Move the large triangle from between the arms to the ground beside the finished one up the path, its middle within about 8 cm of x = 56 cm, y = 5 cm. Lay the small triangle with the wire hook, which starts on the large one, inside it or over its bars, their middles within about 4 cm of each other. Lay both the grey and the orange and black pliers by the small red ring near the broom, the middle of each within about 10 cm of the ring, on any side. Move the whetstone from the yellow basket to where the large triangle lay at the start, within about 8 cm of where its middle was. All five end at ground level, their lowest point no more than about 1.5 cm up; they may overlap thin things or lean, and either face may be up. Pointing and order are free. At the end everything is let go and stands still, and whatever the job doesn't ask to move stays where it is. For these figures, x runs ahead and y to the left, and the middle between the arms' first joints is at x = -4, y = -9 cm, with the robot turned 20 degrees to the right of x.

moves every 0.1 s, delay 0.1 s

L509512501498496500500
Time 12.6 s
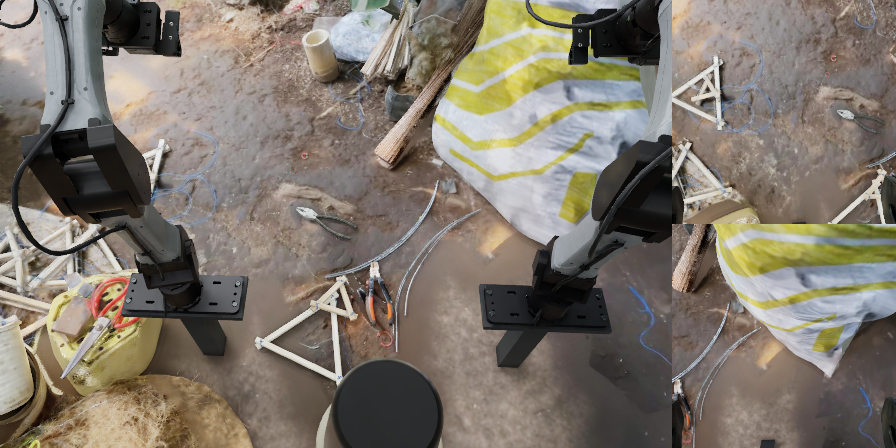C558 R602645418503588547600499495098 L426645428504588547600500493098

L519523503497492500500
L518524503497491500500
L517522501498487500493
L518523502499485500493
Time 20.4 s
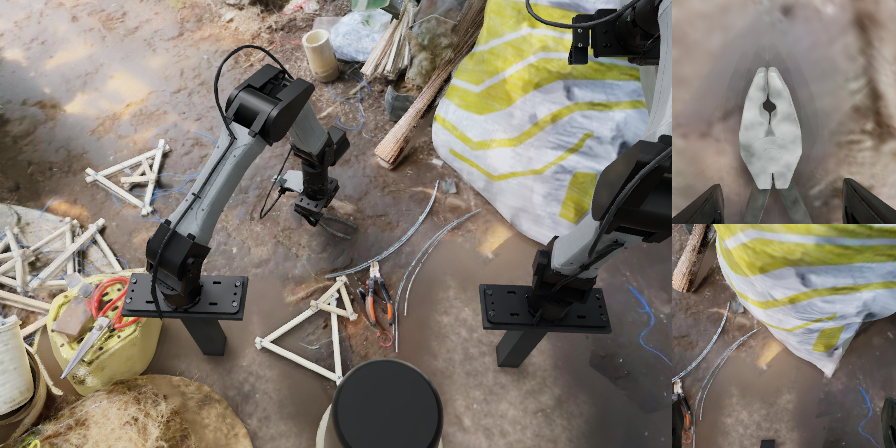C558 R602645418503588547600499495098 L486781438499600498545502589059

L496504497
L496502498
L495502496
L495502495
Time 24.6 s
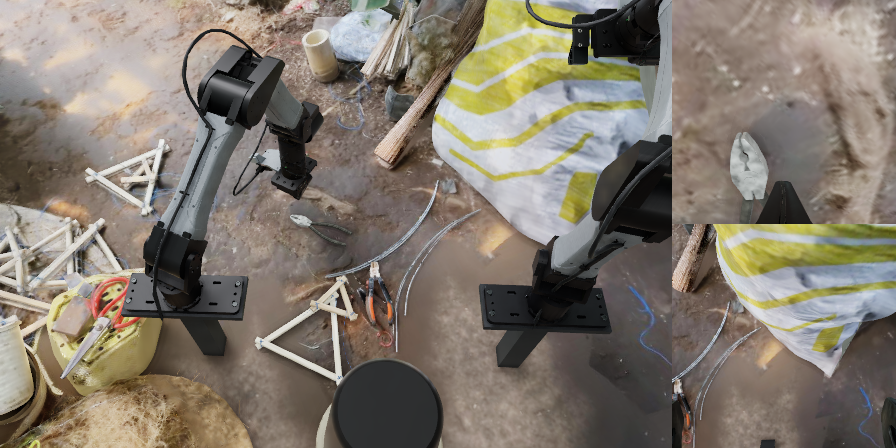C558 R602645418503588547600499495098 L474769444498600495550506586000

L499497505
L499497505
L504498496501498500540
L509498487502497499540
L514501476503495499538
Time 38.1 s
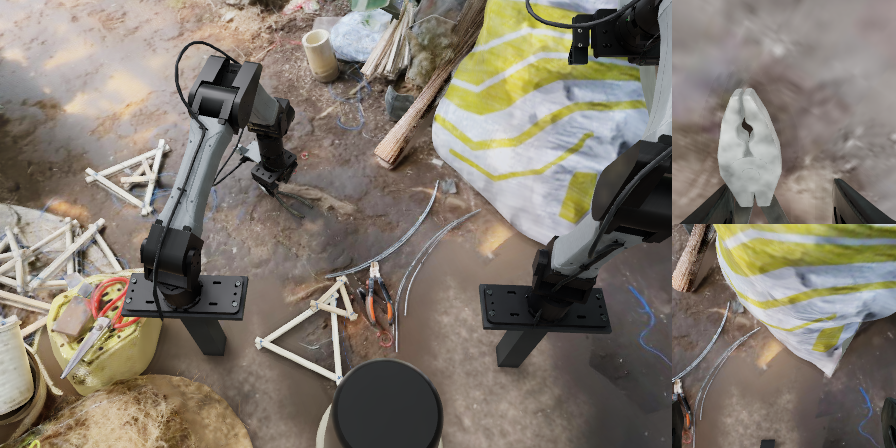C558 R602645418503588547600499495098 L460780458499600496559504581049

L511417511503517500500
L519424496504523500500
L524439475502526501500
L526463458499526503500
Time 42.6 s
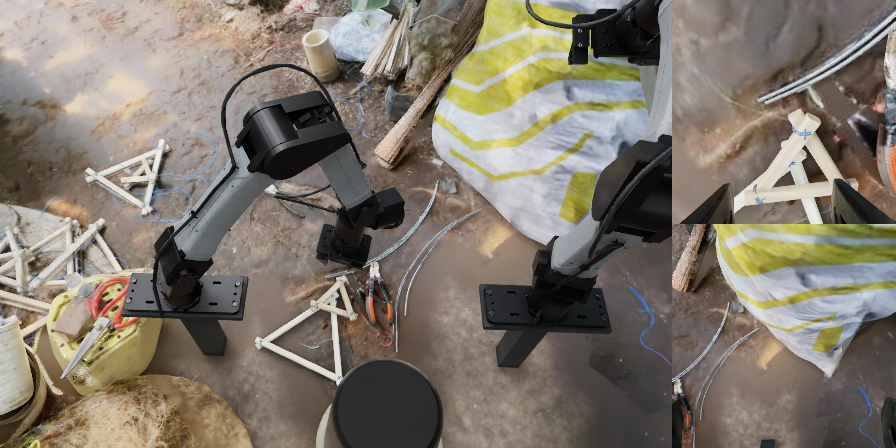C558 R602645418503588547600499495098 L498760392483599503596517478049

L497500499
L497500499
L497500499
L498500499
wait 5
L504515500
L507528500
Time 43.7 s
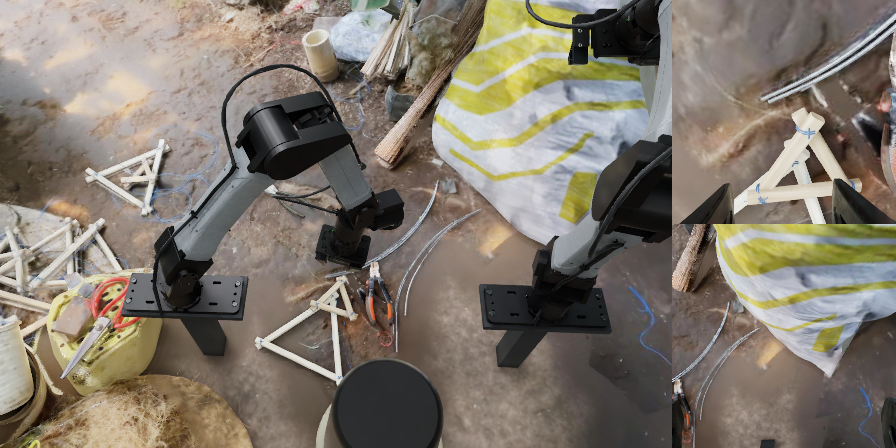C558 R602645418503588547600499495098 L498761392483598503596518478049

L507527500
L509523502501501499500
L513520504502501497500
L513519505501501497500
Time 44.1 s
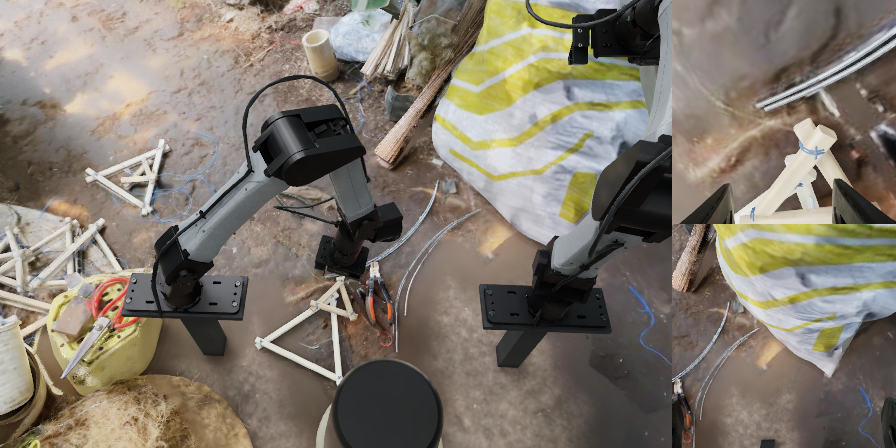C558 R602645418503588547600499495098 L497770391480598502595520477049

L508517503
L508515504
L509513504
L509509504
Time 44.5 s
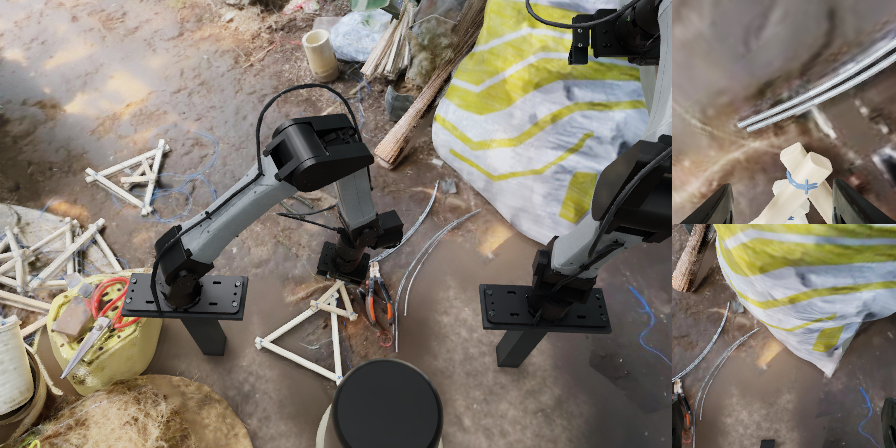C558 R602645418503588547600499495098 L497776391480598503595520477049

L509508504
L510508504
L509508504
L505506504
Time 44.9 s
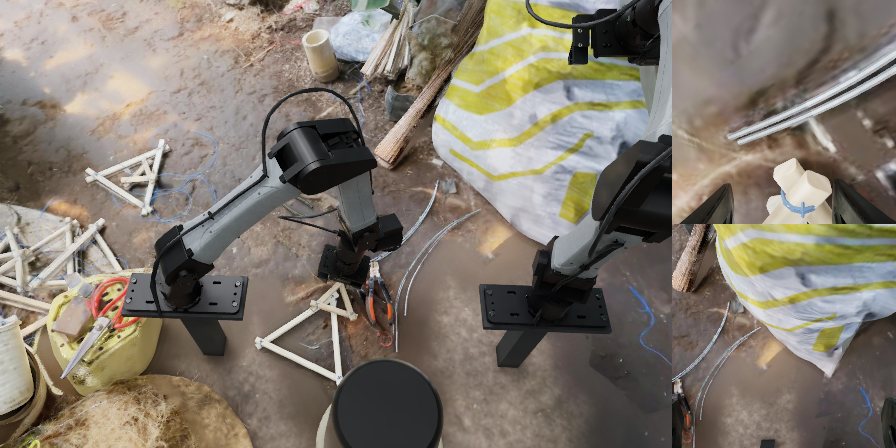C558 R602645418503588547600499495098 L497779391480598503595520477049

L504505504
L504503504
L503502503
L502502503
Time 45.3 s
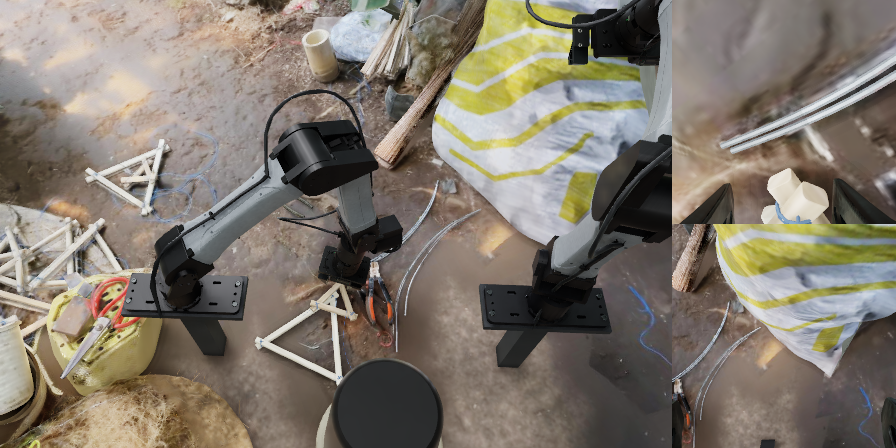C558 R602645418503588547600499495098 L498780391482598503596519477049

L502502503
L502501503
L503501503
L503501503
L503501503
L503501503
L503501503
L503501503
L503501502
L503500502
L503500502
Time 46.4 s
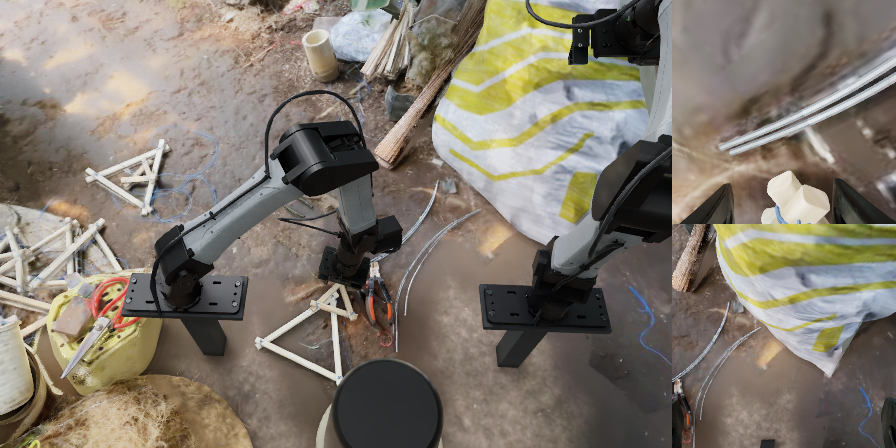C558 R602645418503588547600499495098 L498781391482598503595519477049

L503500502
L503500502
L503500502
L502499501
L502499501
L502500501
L502500501
L502499501
L502499501
L502499501
L502499501
L502499501500500500482
L502499501500500500482
L502499501500500499492
hold
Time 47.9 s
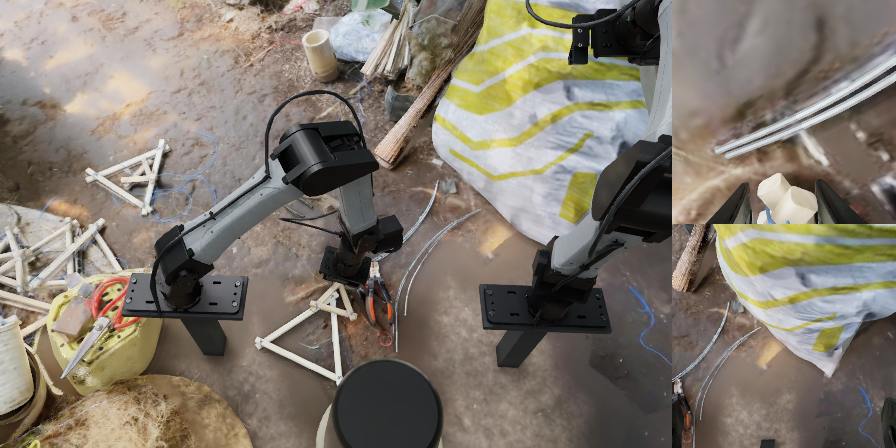C558 R602645418503588547600499495098 L498781391482598503596518477032

hold
hold
L500500500500500500486
L500500500500500500486
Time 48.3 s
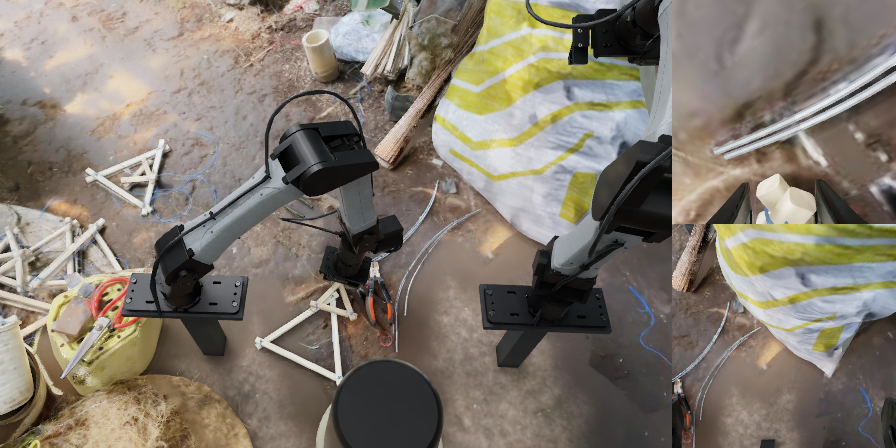C558 R602645418503588547600499495098 L499781391482598504596518477029

L500500500500500500493
L499500500500500500494
L499500500500500500494
L499500500500500500504
L499500500500500500490
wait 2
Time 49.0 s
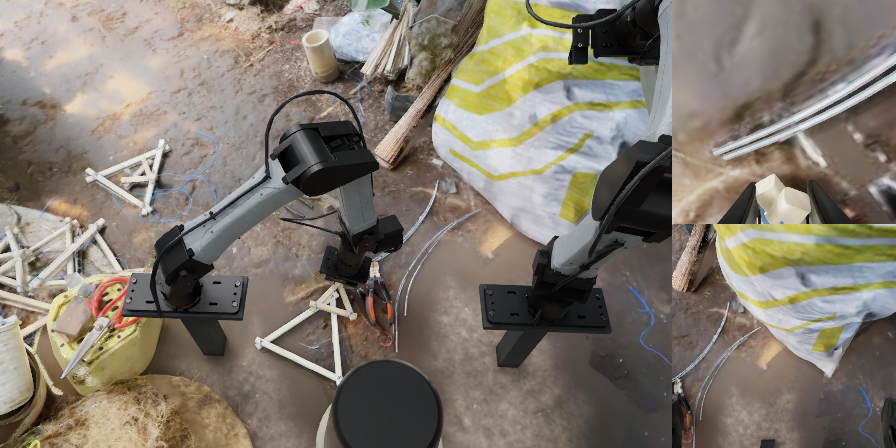C558 R602645418503588547600499495098 L499781392483598504596518476025

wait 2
L501482501
L502465502
L502445512500506499490
L509432525501511495490
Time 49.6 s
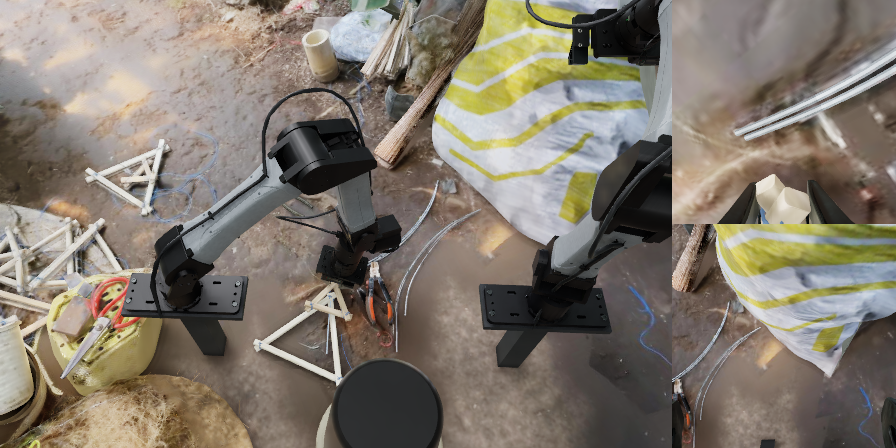C558 R602645418503588547600499495098 L496777390479598502595521476024

L504442536501514493490
L494459540501516494490
L483472538500517498490
L486480527500515499490
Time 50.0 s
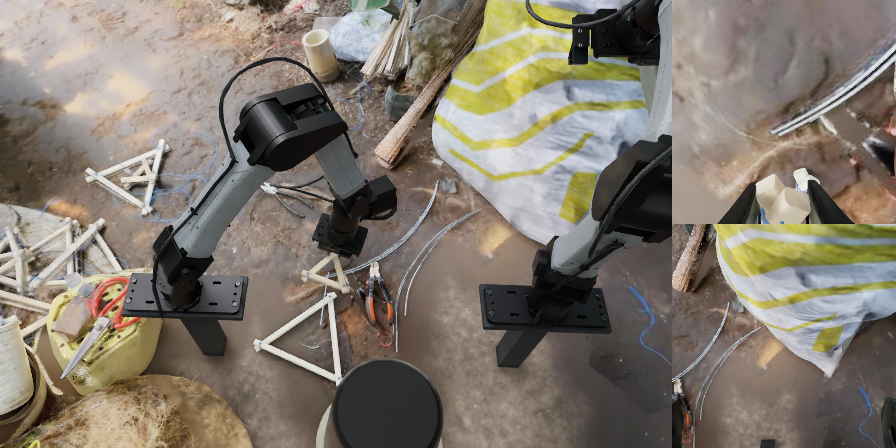C558 R602645418503588547600499495098 L495762401485599504593515466024

L489483529501515498490
L487485533501516497490
L482486540501516497490
L488487534501513497490
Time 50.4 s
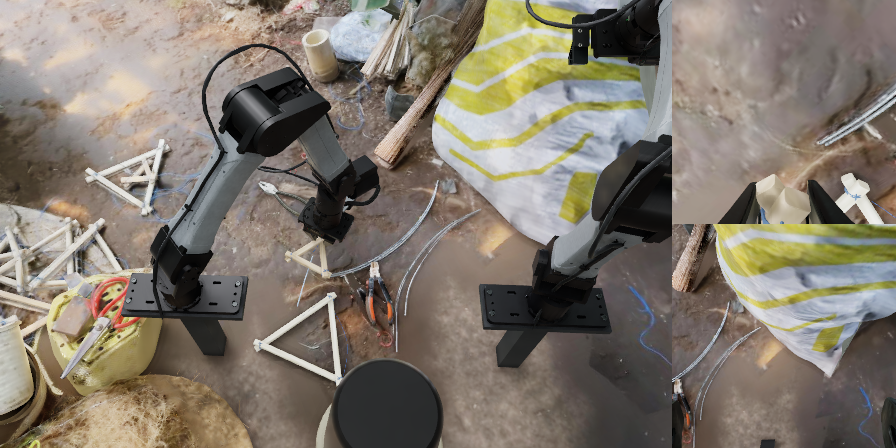C558 R602645418503588547600499495098 L488760409486599503588514455024

L490487534502515497490
L490488537502516496490
L487488544502516495490
L493488538502514496490
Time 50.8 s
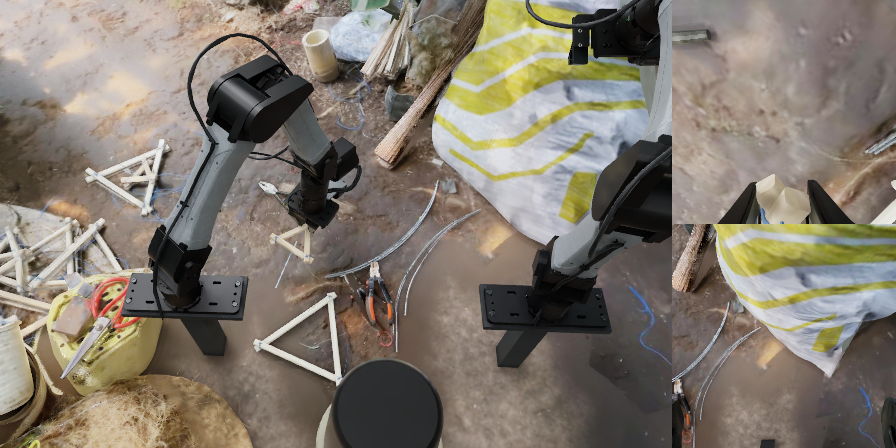C558 R602645418503588547600499495098 L481760418487599502583512445024

L495489539502515495490
L493491540501516495490
L487493544501516496490
L490495534500513497490
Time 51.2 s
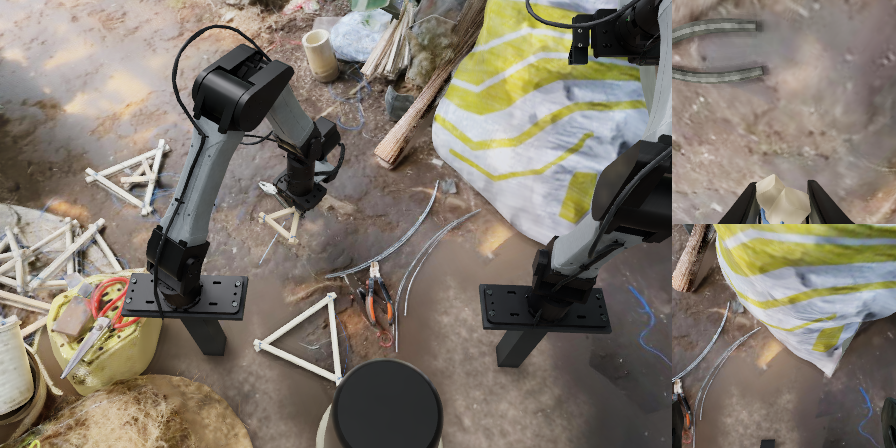C558 R602645418503588547600499495098 L476758430490599505576511436024

L489499529498515497490
L487501530497516497490
L482501536497516497490
L487499529498513497490
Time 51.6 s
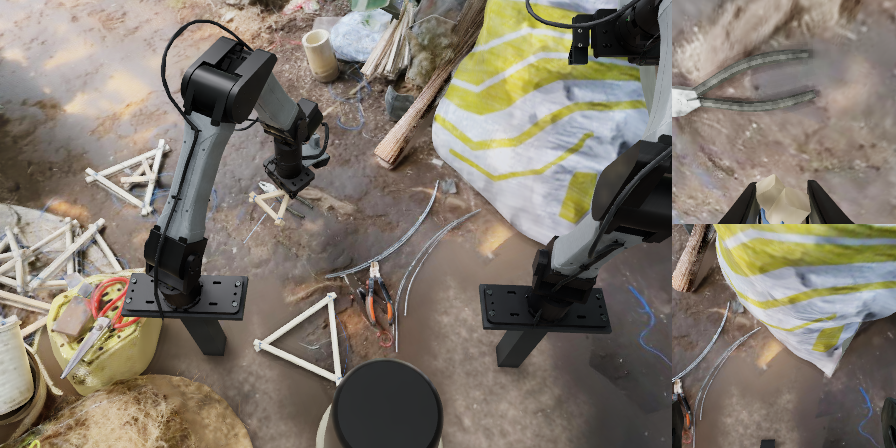C558 R602645418503588547600499495098 L470758440493600506568509427024

L488499529498514497490
L488500531497516497490
L484500538497516497490
L487499530498513497490
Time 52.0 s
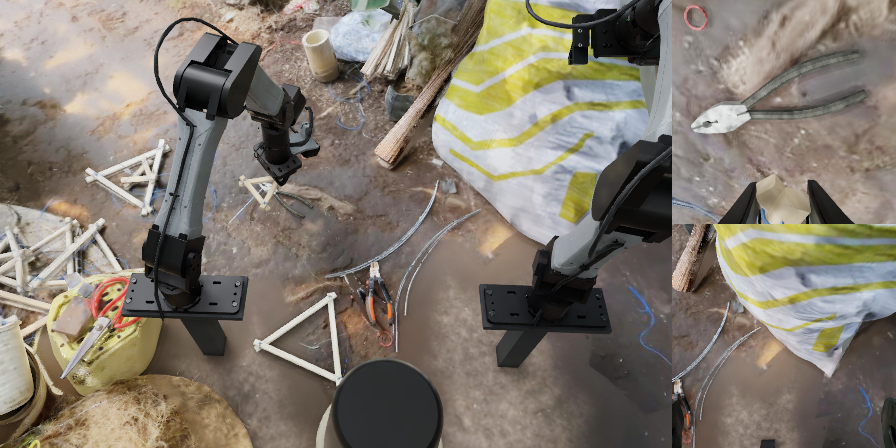C558 R602645418503588547600499495098 L463759450494600504559507420024

L488499530499514496490
L487500531498515496490
L483501537498516496490
L487500530499513497490
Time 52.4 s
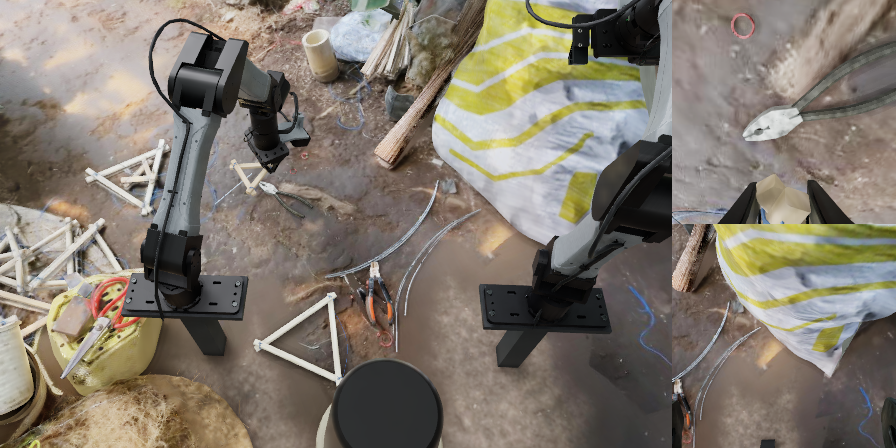C558 R602645418503588547600499495098 L457759460495600503549505413024

L487501530499513497490
L487503531498514497490
L484506537498515496490
L487505528499512496490
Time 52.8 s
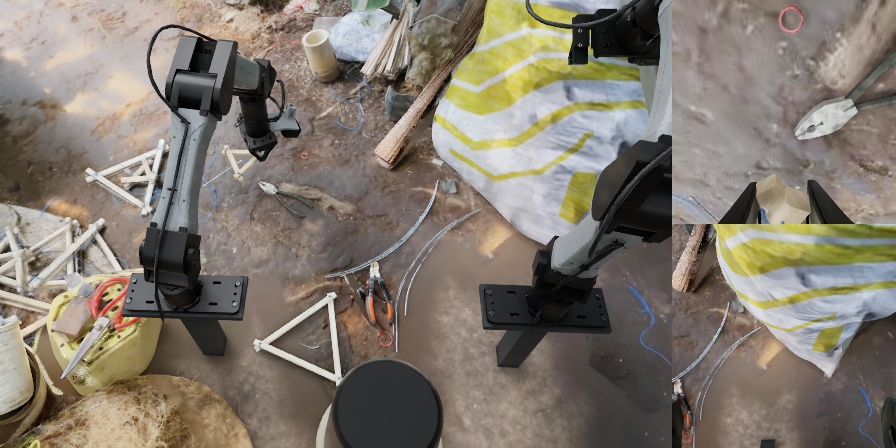C558 R602645418503588547600499495098 L451760470496600501538502408024

L488510527499513496490
L489516527498514496490
L490518528499513496490
L491523519499513496490
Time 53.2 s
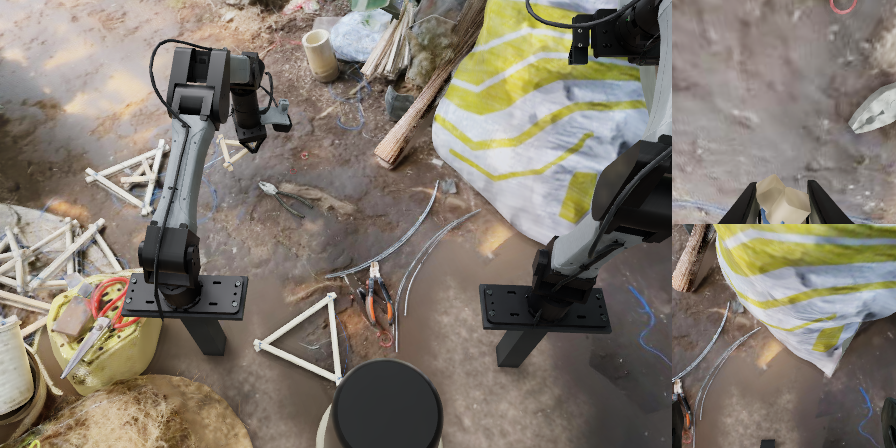C558 R602645418503588547600499495098 L445765479497600499528500404024

L495523513499512497490
L499522511499511497490
L501514506499508497490
L502511504500505497490
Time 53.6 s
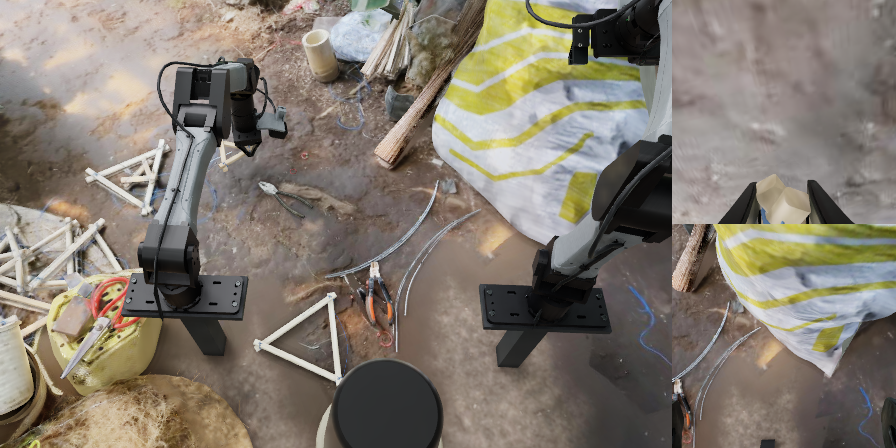C558 R602645418503588547600499495098 L443774483497600498517498401024

L502508504500503497490
L502508505500502497490
L502509502499501497490
L501508500499501497490
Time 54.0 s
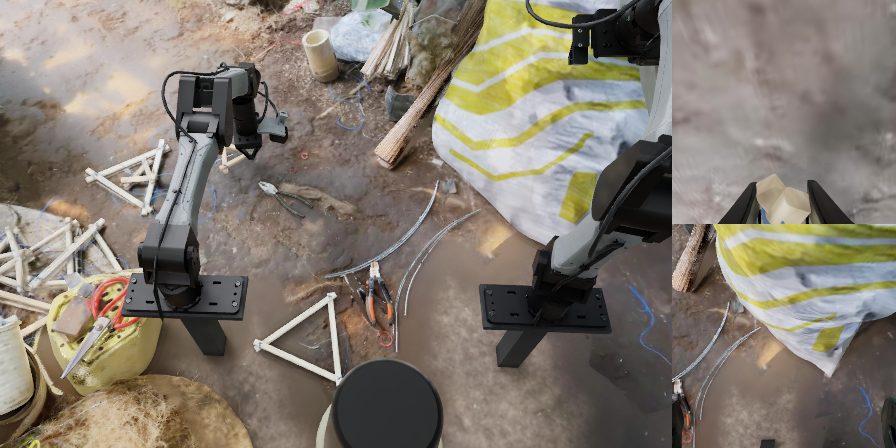C558 R602645418503588547600499495098 L443777484497600498513498401024

L502507501500500497490
L502506502500500496490
L502507503500500496490
L502505503500500497490
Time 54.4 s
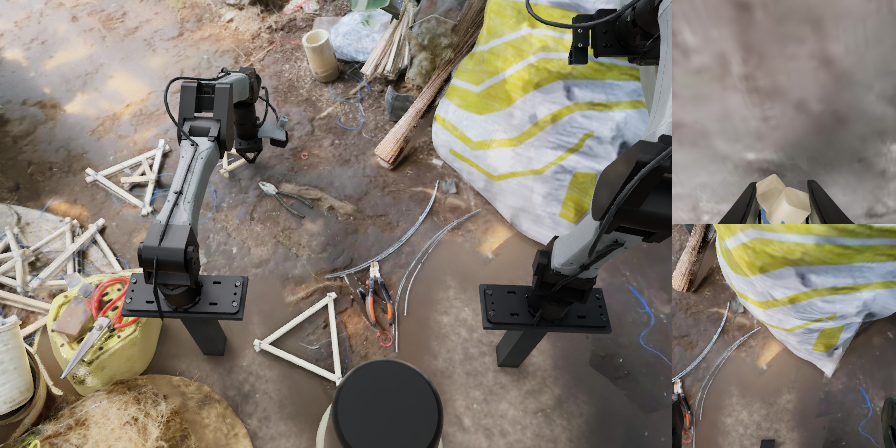C558 R602645418503588547600499495098 L443780483497600497513498401024

L502503501500500497490
L502500501500500497490
L502498500500500497533
L502498500499500497533
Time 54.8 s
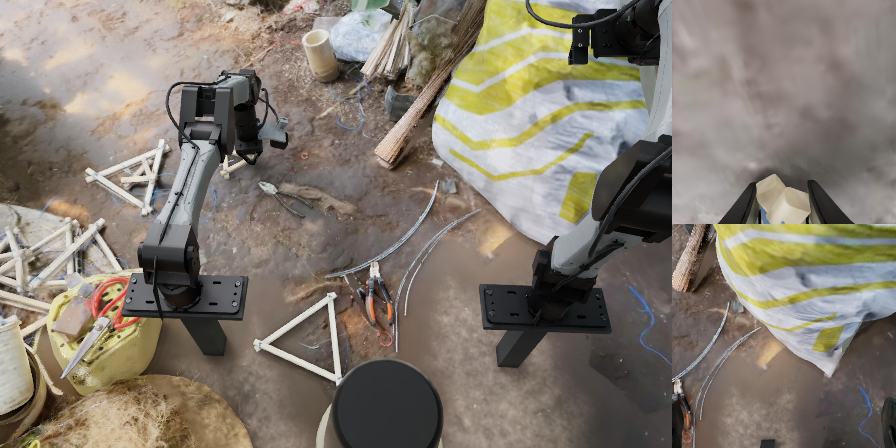C558 R602645418503588547600499495098 L442782483497600497513498401031

L502498500499500497519
L502496503500499497500
L502498501500499497500
L502499500500499497500
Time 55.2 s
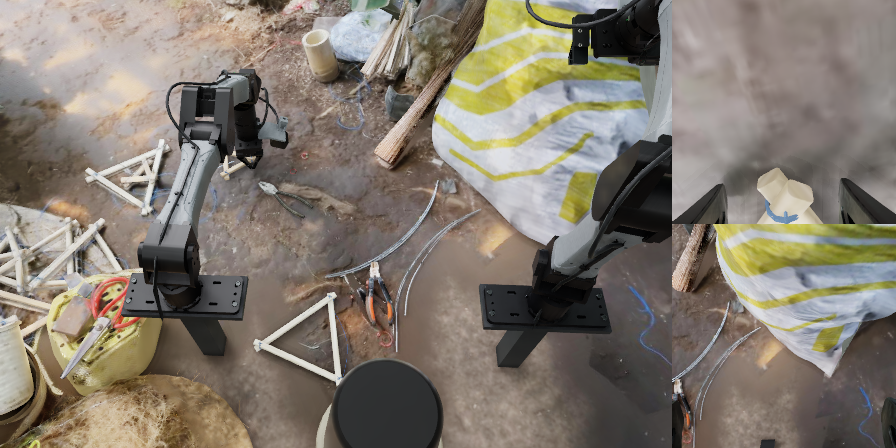C558 R602645418503588547600499495098 L443782484498600498512498401056

L502499499499499497500
L502499499499499497500
L502497501500499497500
L502497502500499497500
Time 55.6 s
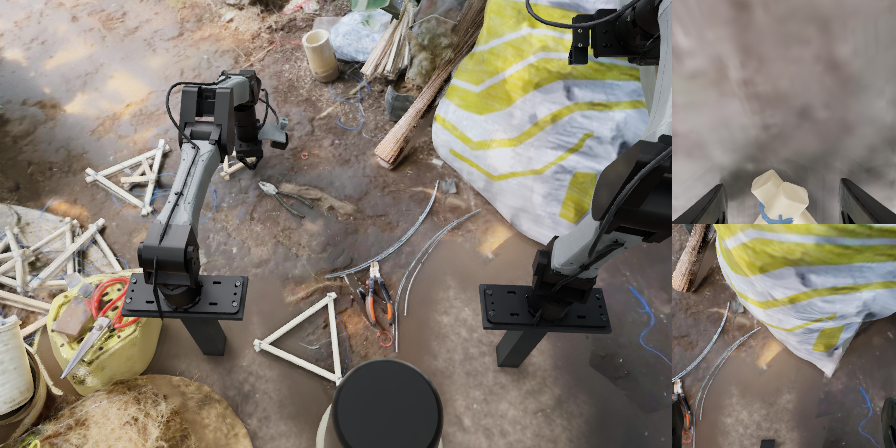C558 R602645418503588547600499495098 L442782483497600497512497401056

L502498500500499497500
L502497501500499497500
L502497500500499497500
L502496501500499497500
L502496501499499497500
L502473503499499497500
L503449508500499497500
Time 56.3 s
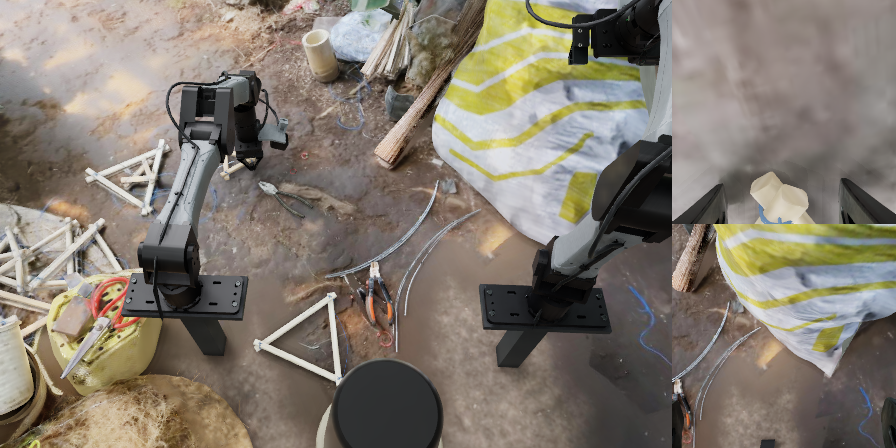C558 R602645418503588547600499495098 L442782483497600497512497401056

L505429506501497497500
L508410512506494497500
L508424516508495497500
L513437497507493497500
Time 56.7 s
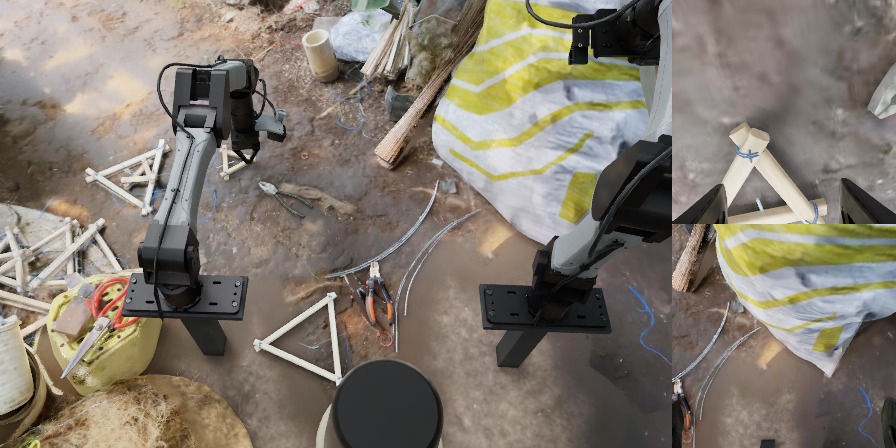C558 R602645418503588547600499495098 L442768480497600493514493401056

L518452471503492497500
L519465456500492497500
L524469463502493497500
L525474468504493497500
